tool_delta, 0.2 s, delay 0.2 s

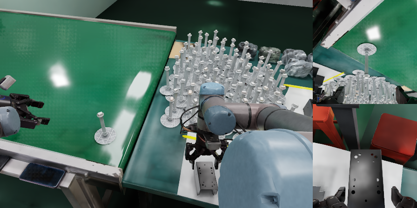R 177 732 423, 1 94 -34, -100 1 0, 80. L -380 546 525, 67 62 41, -53 0 85, 88. Camera 792, 0 69 72, 100 0 0

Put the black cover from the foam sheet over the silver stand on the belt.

R504498524500500500489 L500500500
